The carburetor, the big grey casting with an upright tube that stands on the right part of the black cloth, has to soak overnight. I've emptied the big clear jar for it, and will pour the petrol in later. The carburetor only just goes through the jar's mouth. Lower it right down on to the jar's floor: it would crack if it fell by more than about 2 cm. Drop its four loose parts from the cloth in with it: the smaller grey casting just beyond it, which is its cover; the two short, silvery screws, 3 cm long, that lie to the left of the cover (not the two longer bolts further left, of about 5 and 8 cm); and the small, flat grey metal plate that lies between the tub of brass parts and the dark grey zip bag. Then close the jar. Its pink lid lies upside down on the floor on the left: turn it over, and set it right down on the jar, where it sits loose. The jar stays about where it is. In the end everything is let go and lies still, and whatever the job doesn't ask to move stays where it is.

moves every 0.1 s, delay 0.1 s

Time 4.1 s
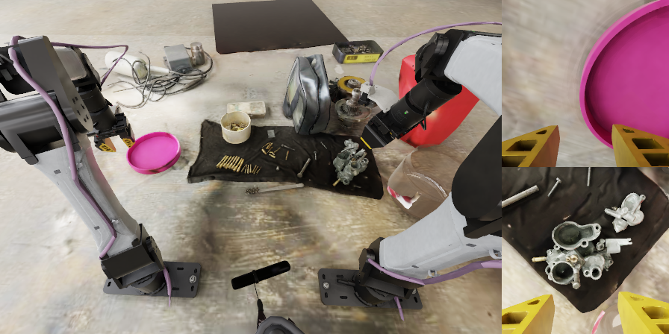C552 R574603350483595526582499558041 L405625363499600499592502538036

R496502497498499502500
R495511496498499502500
R494519496497499502500
R493529496497498503500
R493531498499498502500
R494528500
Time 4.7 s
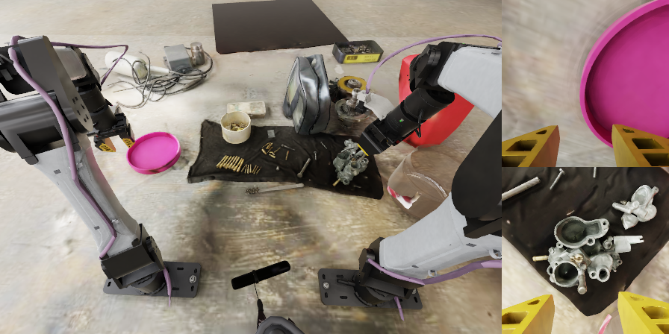C552 R573611348482596523581501558041 L405625362499600499592502539036

R494524502
R495517505
R496515505
R496510503
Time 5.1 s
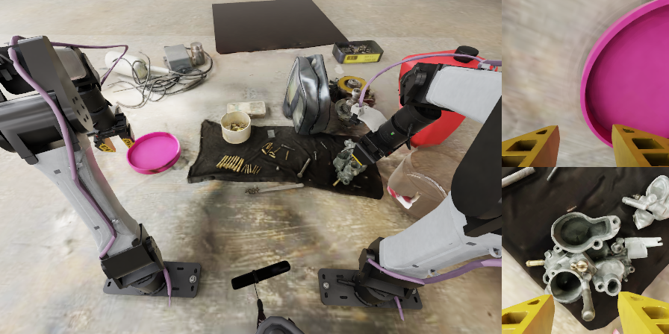C552 R573617348483596524581500559041 L405625362499600499592502539036

R496506501
R496503500499499502460
R496502499499499502460
R495503498498499502481
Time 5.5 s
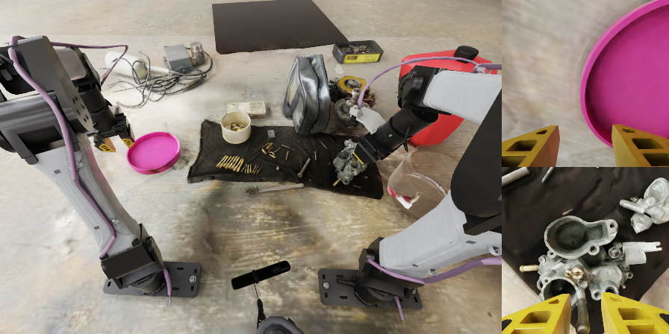C552 R573618349482595524581500559007 L405625362499600499592502539036

R496502499499499502494
R496502499499499502494
R496502499499499502494
R497492499
R497482499
R499463499
R501445501
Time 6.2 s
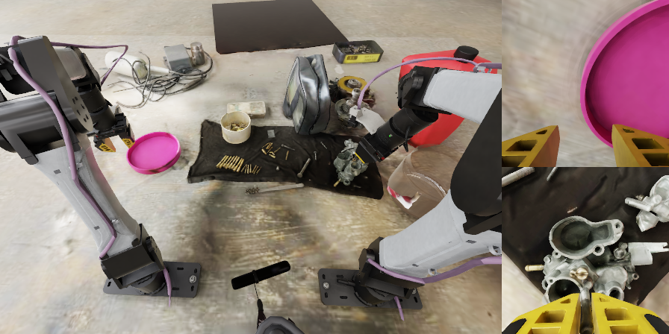C552 R572617347481596521581503559007 L405625362499600499592502539036

R505430503503504497494
R508426500505509494494
R512425491505518489494
R516423483505526486494
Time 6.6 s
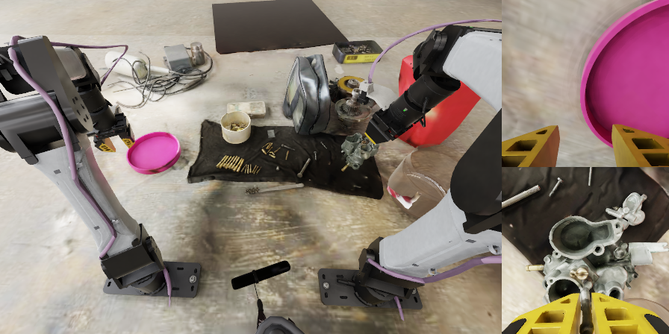C552 R575599350487596524584498555007 L405625362499600499592502539036

R522425479507531483494
R528430477508533482494
R540445471508532482494
R548455467507530483494
